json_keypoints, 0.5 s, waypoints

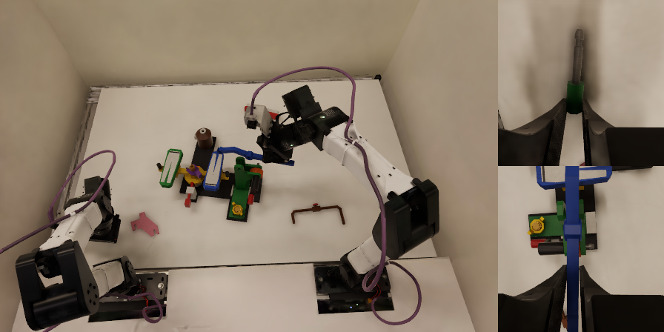R 292 -78 206, 16 70 -70, 97 -24 -2, 12. L 144 383 17, 0 41 -91, 100 -1 -1, 16. Camera -169 -24 945, 51 -1 -86, -4 -100 -1
{"right": {"points": [272.7, -162.0, 290.0, 276.1, -74.5, 206.4, 307.2, -82.2, 205.7]}, "left": {"points": [144.3, 333.2, 126.4, 161.7, 382.3, 16.8, 125.8, 382.8, 17.2]}}

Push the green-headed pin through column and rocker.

{"right": {"points": [281.4, -138.9, 301.2, 289.0, -47.1, 223.5, 308.7, -50.6, 223.9]}, "left": {"points": [145.6, 333.5, 125.9, 158.0, 383.3, 16.8, 135.2, 383.5, 16.7]}}
